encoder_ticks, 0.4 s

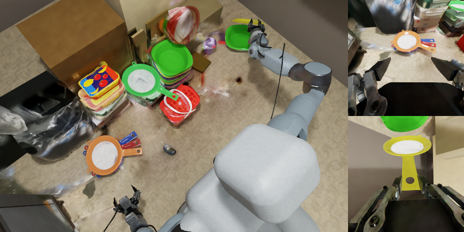R joints -29 17 -30 61 -81 -15 -30, 531 -845 365, 61 -73 -31, 76 65 0, 38. L joints 102 -8 7 -117 -57 -30 -36, 297 341 228, 81 -7 -58, -8 -100 0, 101. Camera 107 162 1449, 25 -22 -94, -66 -75 0
1715,2246,1709,2739,1127,1882,1707,38,3210,1957,2125,713,1400,1707,1635,101

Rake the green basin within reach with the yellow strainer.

1753,2424,1702,2447,1071,1809,1839,0,3210,1957,2125,713,1400,1707,1635,101
